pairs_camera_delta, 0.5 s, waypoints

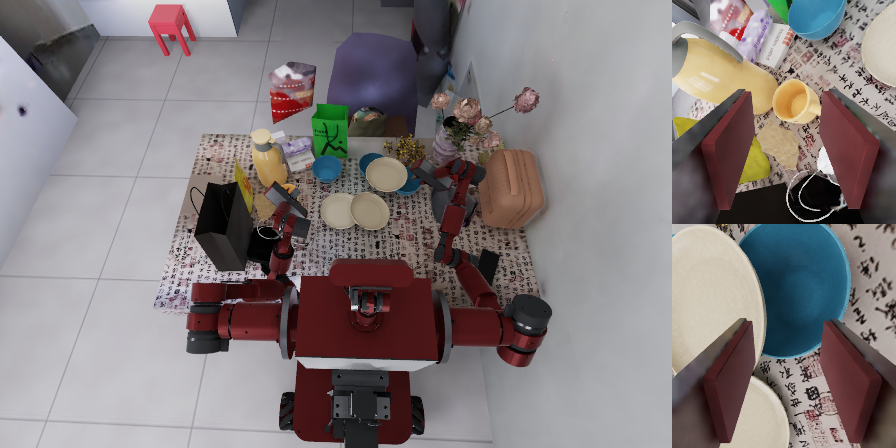R 352 -190 1471, -26 3 96, 82 53 21, 33. L -171 -110 1284, 0 -36 93, 70 67 25, 34. Camera 1375, -2 -46 -89

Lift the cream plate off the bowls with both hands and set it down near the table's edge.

R: position x=-28 y=-6 z=+23 rotation rx=-3.4 ry=-2.3 rz=+1.9 grip=+1 | L: position x=+0 y=+0 z=+0
